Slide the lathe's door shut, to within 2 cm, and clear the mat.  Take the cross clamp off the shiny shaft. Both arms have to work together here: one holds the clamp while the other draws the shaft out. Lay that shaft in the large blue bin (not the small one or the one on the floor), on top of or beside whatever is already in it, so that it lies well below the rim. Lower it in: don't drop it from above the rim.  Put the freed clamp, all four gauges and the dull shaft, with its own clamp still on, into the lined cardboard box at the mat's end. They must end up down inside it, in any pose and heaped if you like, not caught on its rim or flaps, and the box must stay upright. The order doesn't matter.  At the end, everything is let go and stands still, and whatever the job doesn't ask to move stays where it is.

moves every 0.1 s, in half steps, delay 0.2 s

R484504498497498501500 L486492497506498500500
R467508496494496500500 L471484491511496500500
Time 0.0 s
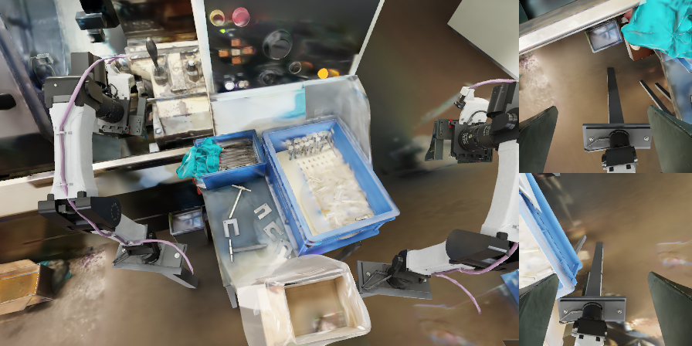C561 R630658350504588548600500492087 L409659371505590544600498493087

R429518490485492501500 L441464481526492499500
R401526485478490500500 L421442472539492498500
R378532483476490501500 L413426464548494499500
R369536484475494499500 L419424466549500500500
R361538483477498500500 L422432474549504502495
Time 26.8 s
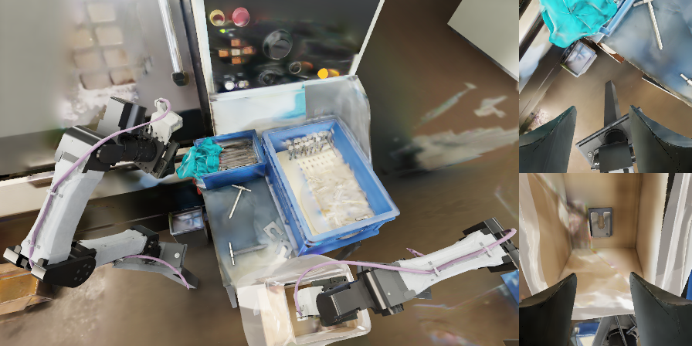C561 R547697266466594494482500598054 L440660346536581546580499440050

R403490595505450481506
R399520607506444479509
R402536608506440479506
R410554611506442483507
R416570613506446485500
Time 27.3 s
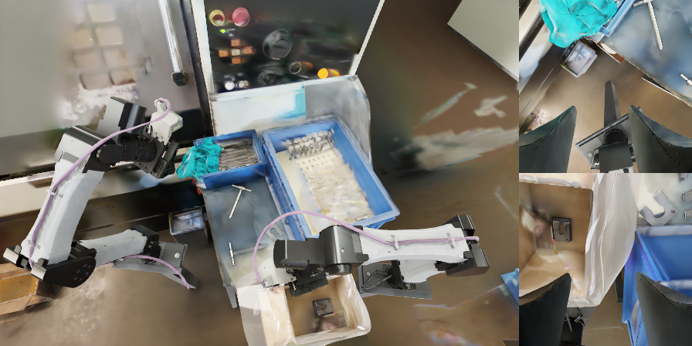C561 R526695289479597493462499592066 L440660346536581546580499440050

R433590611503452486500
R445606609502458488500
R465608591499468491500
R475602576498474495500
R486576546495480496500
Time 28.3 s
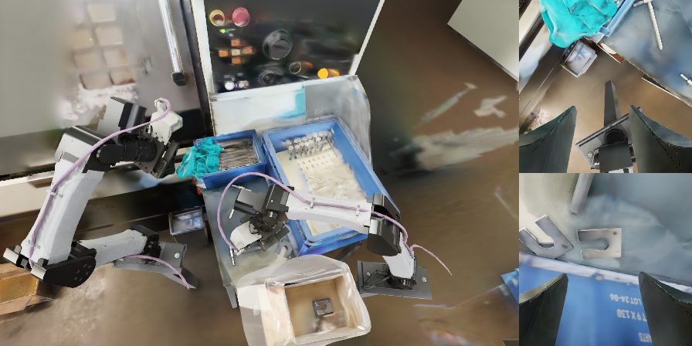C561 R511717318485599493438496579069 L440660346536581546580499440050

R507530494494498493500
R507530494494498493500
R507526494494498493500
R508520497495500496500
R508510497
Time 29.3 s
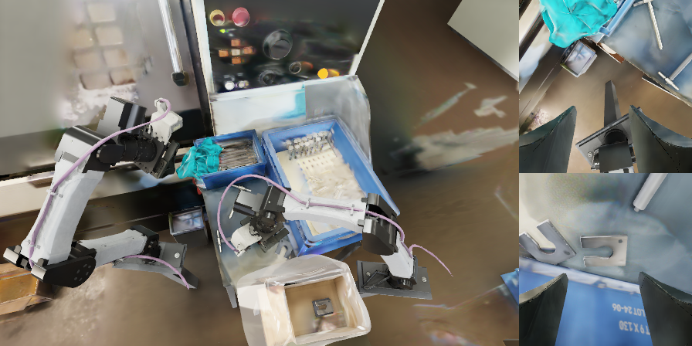C561 R512721318488599490437500578069 L440660346536581546580499440050

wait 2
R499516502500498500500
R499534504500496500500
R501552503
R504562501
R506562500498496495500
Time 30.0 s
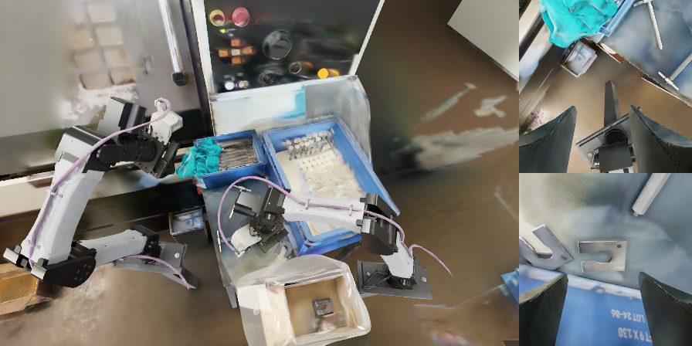C561 R511725318486599491437498577069 L440660346536581546580499440050

R509554499498496493500
R506542500
R504534500
R504524500
R504518500
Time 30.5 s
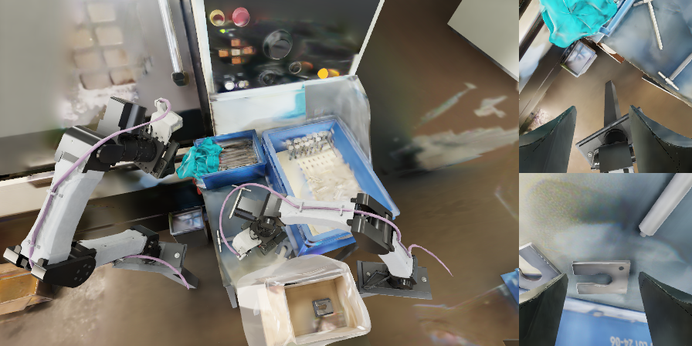C561 R511733318487599490436499577069 L440660346536581546580499440050

R504514500
R503514499
R504514500
R502512501
R502510501
R502508501
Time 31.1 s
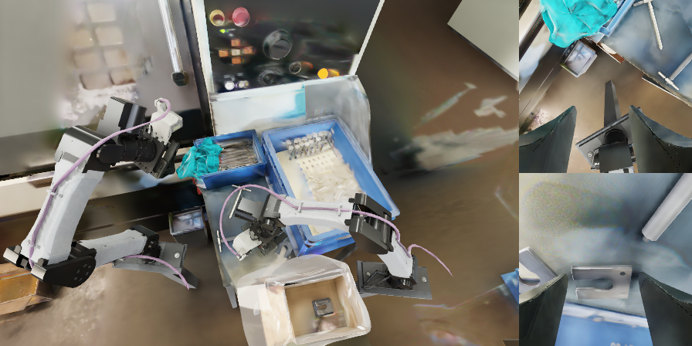C561 R511735318488599490436500576069 L440660346536581546580499440050

R502508501
R502508501
R502508501
R502508501
R502508501
R502508501
R502508501
R502508501
R502508501
R502508501501500498460
R502508501501500498460
R503508499499500497460
R503508499499500497460
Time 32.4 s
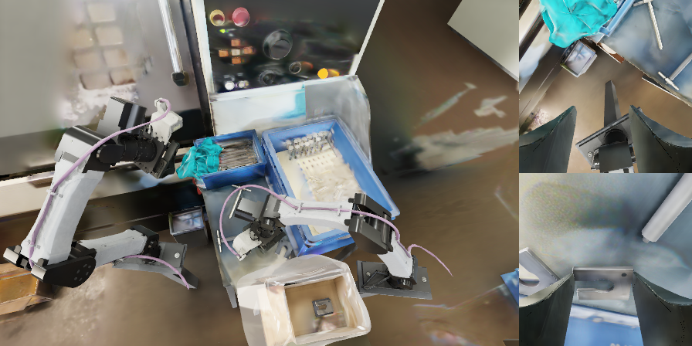C561 R511735318487599490435499576056 L440660346536581546580499440050

R503508499499500497460
R503486499
R501468498
R496428481495498507490
R488392465492498516490
R474352430483496532490
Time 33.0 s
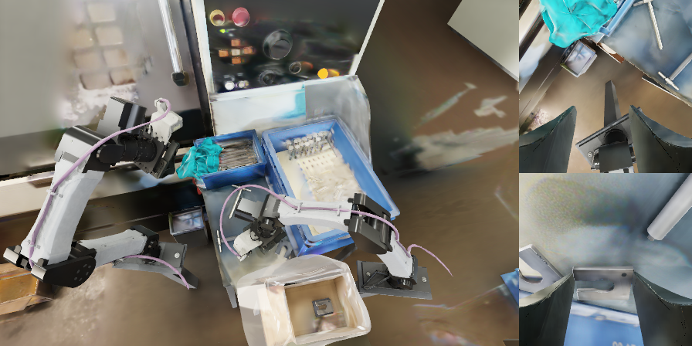C561 R515734317493599487435505576056 L440660346536581546580499440050

R458316402477494549490
R456296376471492559490
R472302361464494555490
R506332350464504544490
R534356346465514536490
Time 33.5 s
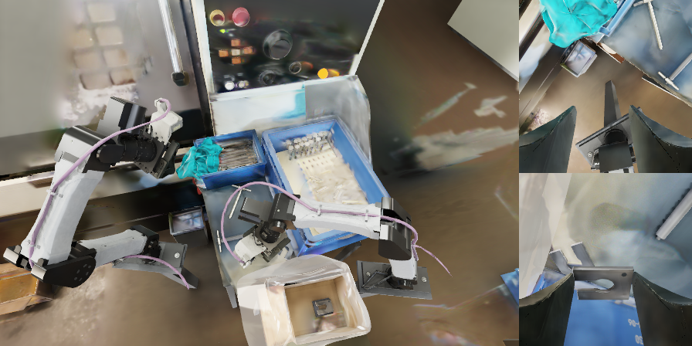C561 R509710301473593475431499572056 L440660346536581546580499440050

R569386349473534526490
R593406358479552520490
R619444381486570508490
R629476406494582498490
R623524438499584491490
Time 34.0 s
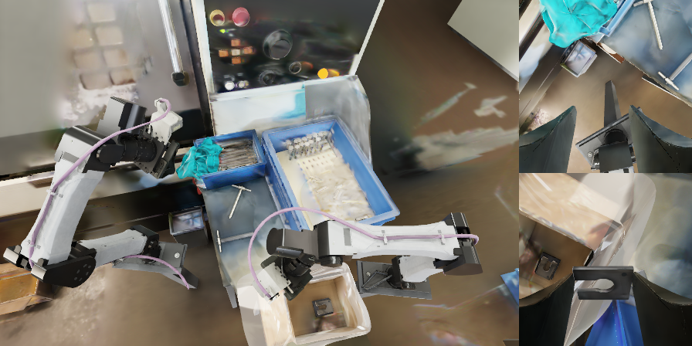C561 R523695271455583468441500581056 L440660346536581546580499440050

R611554457502582490490
R587580484503568493490
R565590497503554497490
R543592510502538501490
R534590513502524501490
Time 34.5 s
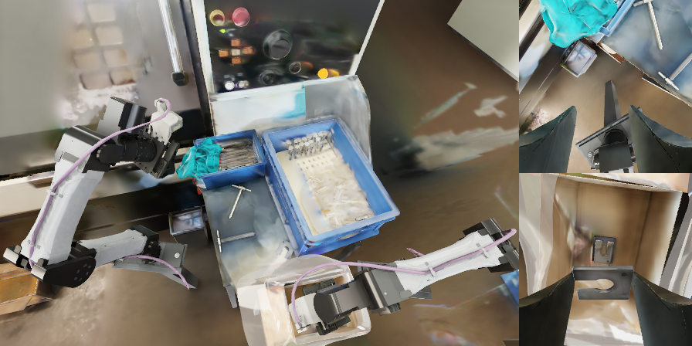C561 R547712259459590487474502597056 L440660346536581546580499440050

R529590513502514501490
R528596511503508499490
R528598511503504497490
R523594507503504497490
R510572502
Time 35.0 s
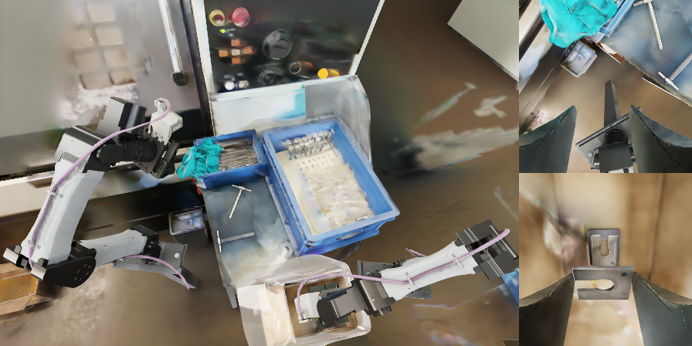C561 R554737262462592491482502598056 L440660346536581546580499440050

R501556498
R493532495
R491520496500502506490
R489504496500502506490
R487492495500502506490
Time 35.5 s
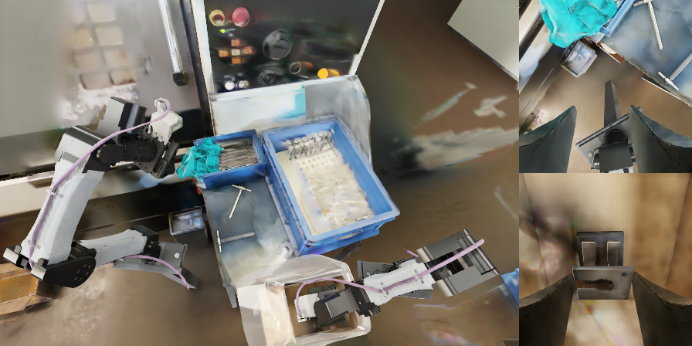C561 R557752262465593492482502598056 L440660346536581546580499440050

R487486495499502508490
R485484494499502508490
R485484494499502508490
R485484494499502508490
R485484494499502508490
R484484496499502508490
R486488497500502506490
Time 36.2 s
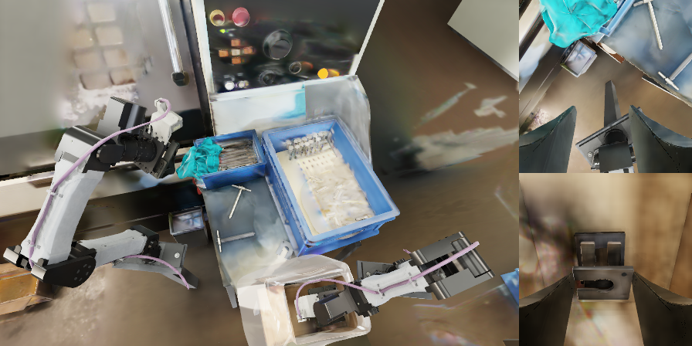C561 R557752262465593492482501598056 L440660346536581546580499440050

R492494499
R494496498
R494496498
R494496498
R494498498
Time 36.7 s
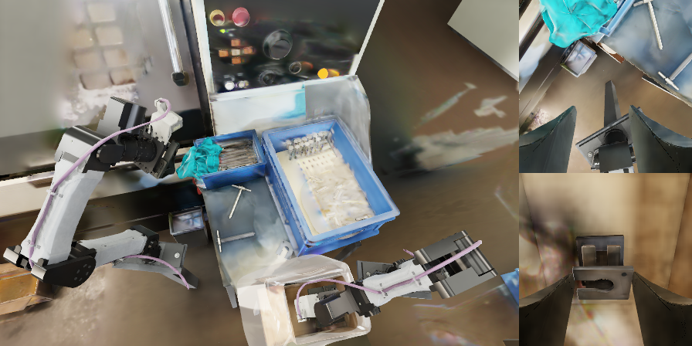C561 R556751262463592493483501599056 L440660346536581546580499440050

R496498499
R496498499
R496498499
R496498499
R496498499
R496498499
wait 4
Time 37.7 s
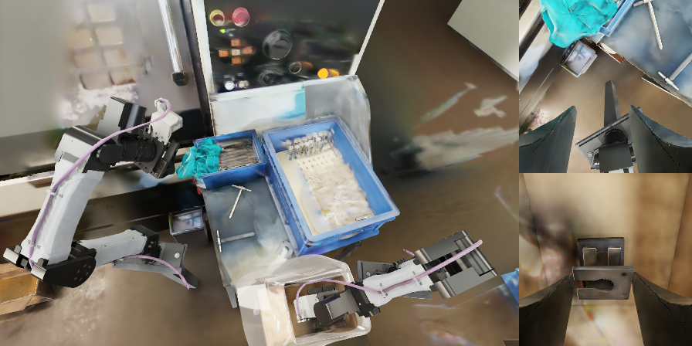C561 R556751262462592493483501599056 L440660346536581546580499440050

R500500500500500500514
R500500500500500500513
R500500500500500500512
hold
hold
hold
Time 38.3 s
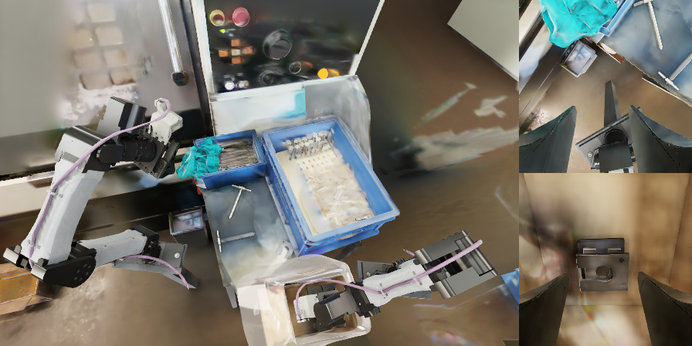C561 R555751262462592493483501599068 L440660346536581546580499440050

R498482499
R494464500499500504500
R480422497496500509500
R472394496498500512500
R461366491496498516500
R456354492495498518500
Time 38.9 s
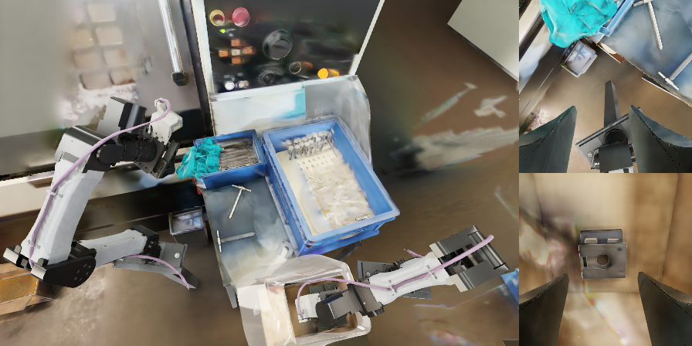C561 R554737261461592492483501599068 L440660346536581546580499440050

R455346495497498518500
R454342497498498516500
R447352514500500511500
R442364529502502507500
R432400555502504494500
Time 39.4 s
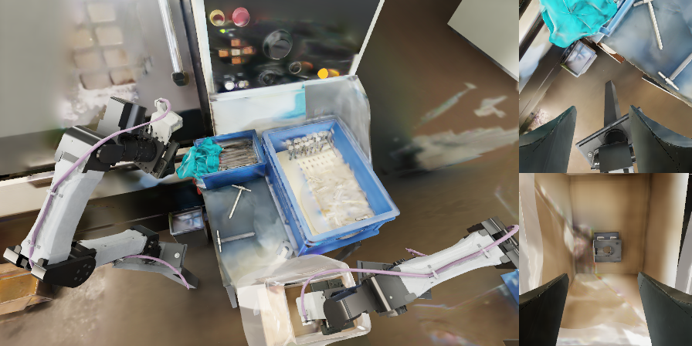C561 R547707260453588490483502598068 L440660346536581546580499440050

R425436572504502484500
R419480593504502472500
R419504604503502465500
R420526606501504464500
R423538605499506463500
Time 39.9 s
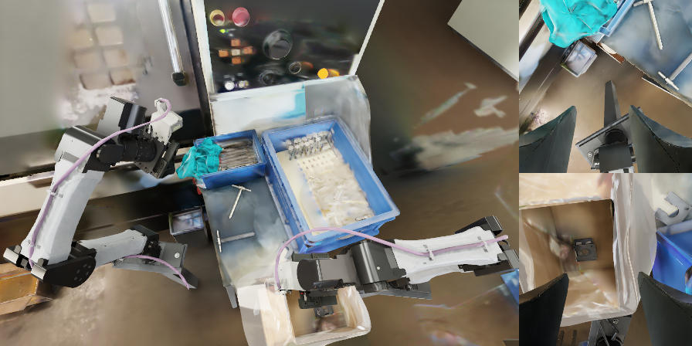C561 R530691280465594499494499600068 L440660346536581546580499440050

R432558598497516463500
R434574594495524464500
R449598581493538463500
R458614570493550463500
R477618549491558467500
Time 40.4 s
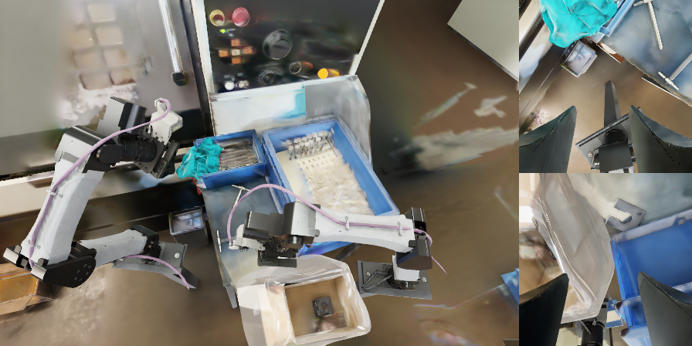C561 R517700299487599501508500600068 L440660346536581546580499440050

R487616534491560473500
R497586518493548480500
R499560508494536487500
R497534503496522494500
R495524502497514497500
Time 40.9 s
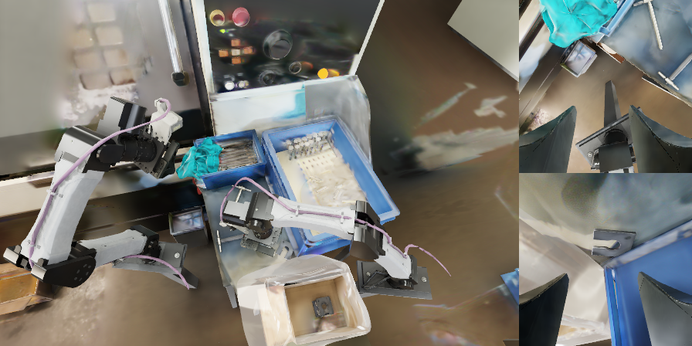C561 R516718306505600498538500592068 L440660346536581546580499440050

R497524503497508497500
R499524504497506497500
R499526504497506497500
R499526504497504497500
R503522503496504494500
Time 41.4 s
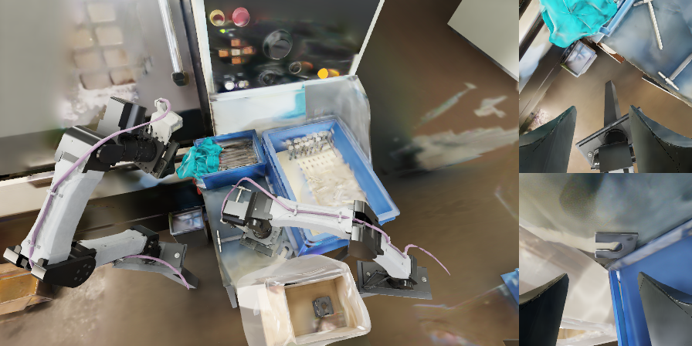C561 R515718306504600498542500591068 L440660346536581546580499440050

R504516501
R501506498
hold
R499496497
R498496499
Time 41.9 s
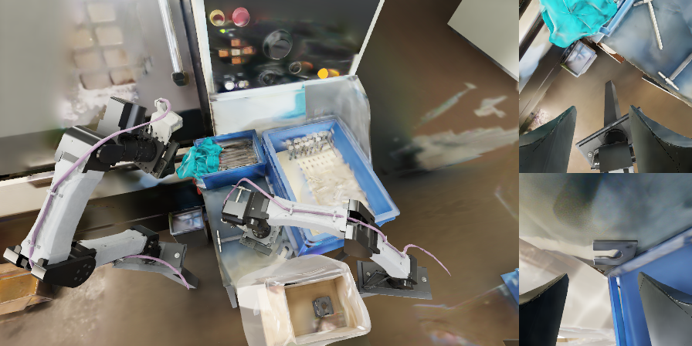C561 R515722306507600497544500590068 L440660346536581546580499440050

hold
hold
hold
hold
R511508500
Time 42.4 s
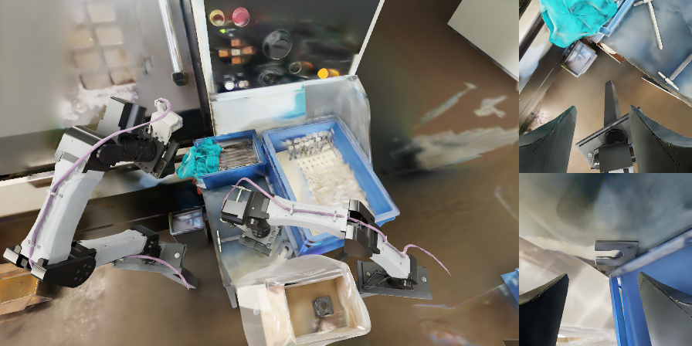C561 R515721306506600497544500590068 L440660346536581546580499440050

R523518502
R539528504501502498500
R549520506
R539514509
R529516509502502505500
R520518503
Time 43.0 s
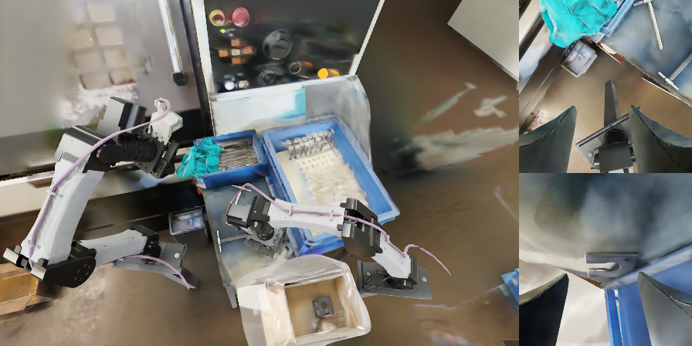C561 R520730307508600496546500589068 L440660346536581546580499440050

R517518500
R513512501
R513512501
R513506501
R513500501
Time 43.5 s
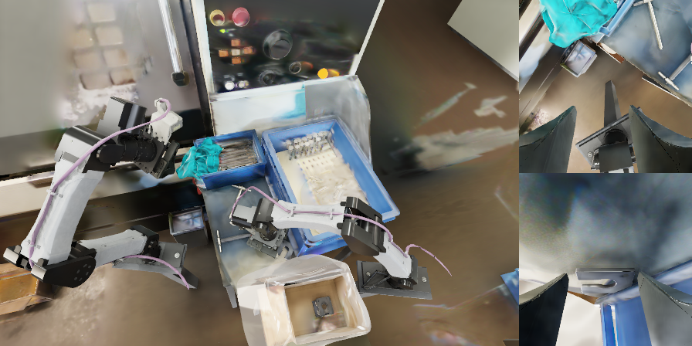C561 R521735307506600496546500589068 L440660346536581546580499440050

R513498501
R513498501
R513498501
R513500499
R511498500
R508498501
